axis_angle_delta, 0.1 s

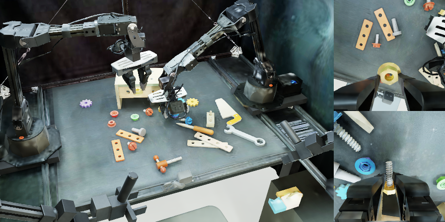R 40 -50 26, 17 3 -98, -7 100 2, 10. L -86 82 243, 0 -1 -100, 35 -94 0, 24. Camera -948 278 831, 75 -26 -61, -32 -95 0

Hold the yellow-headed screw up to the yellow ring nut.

right position: -2.1 1.2 -0.1; rotation: -0.66 0.08 0.75 0.3; gripper: 0.4
left position: 0.0 0.0 0.0; rotation: -0.60 -0.34 -0.72 0.1; gripper: 1.9
